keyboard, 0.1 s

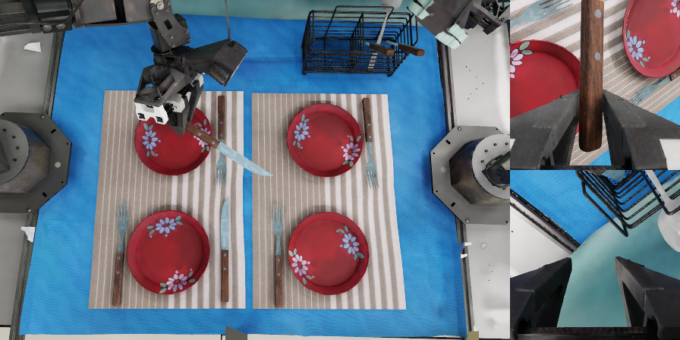R 342 588 411, 5 98 18, -75 -9 66, 32. L -103 627 213, 9 84 -54, -34 -49 -81, 13. Camera 799, 3 98 21, 100 -3 0

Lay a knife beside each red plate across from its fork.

R> d1 f2 s1 e4 j1 L> a11 f7 w5 e4 l1 x13
